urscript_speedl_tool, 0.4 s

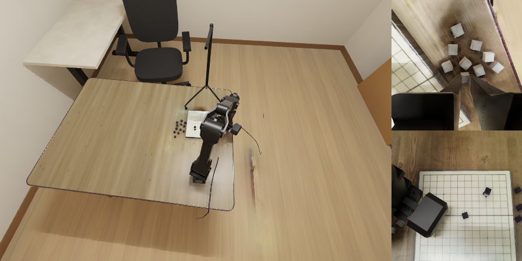R 159 849 476, 0 100 0, 81 0 -58, 9. Camera 865, 0 88 48, 100 0 0

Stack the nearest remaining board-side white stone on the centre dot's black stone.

speedl(in_tool([0.000, 0.000, -0.030, 0.00, 0.01, 0.00]), a=5)
rq_move(245)
